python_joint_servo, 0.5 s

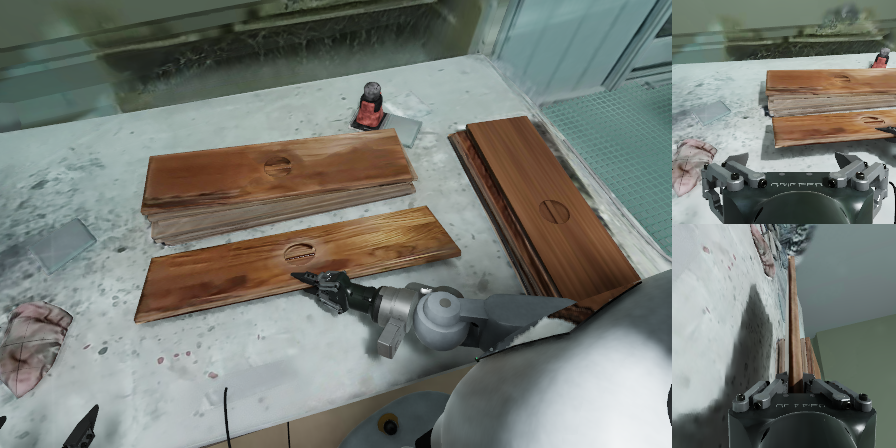R joints -70 67 -23 105 -63 -17 -2, 418 106 116, 78 59 -20, 31 -8 95, 15. L joints 142 -52 -112 -122 -53 35 51, 304 451 336, 75 -33 -58, -40 -92 1, 102. Camera 88 196 809, 49 -27 -83, -50 -87 -1
right.servo_j([-1.217, 1.167, -0.405, 1.829, -1.106, -0.303, -0.034])
right.gripper.move(0.015)
left.servo_j([2.477, -0.904, -1.957, -2.129, -0.926, 0.602, 0.897])
left.gripper.move(0.102)

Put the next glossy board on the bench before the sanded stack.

right.servo_j([-1.185, 1.194, -0.484, 1.761, -1.088, -0.341, 0.029])
right.gripper.move(0.000)
